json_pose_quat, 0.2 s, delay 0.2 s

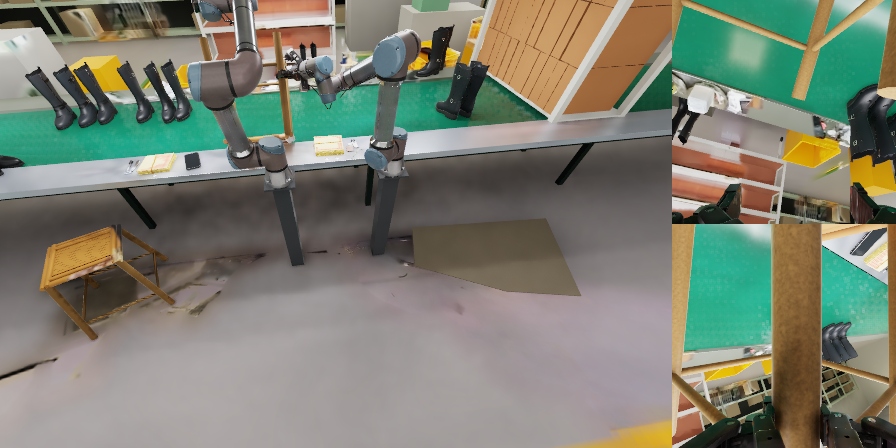R 331 232 400, 63 71 -32, -62 70 35, 34. L 471 509 654, 80 20 -57, -32 94 -13, 87. Camera -1172 142 906, 66 -8 -74, -13 -99 -2
{"right": {"position": [0.331, 0.232, 0.400], "rotation": [0.477, -0.190, 0.789, 0.336], "gripper": 0.034}, "left": {"position": [0.471, 0.509, 0.654], "rotation": [0.465, -0.176, 0.867, 0.022], "gripper": 0.087}}

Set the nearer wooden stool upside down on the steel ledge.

{"right": {"position": [0.216, 0.229, 0.377], "rotation": [0.591, -0.235, 0.708, 0.307], "gripper": 0.000}}
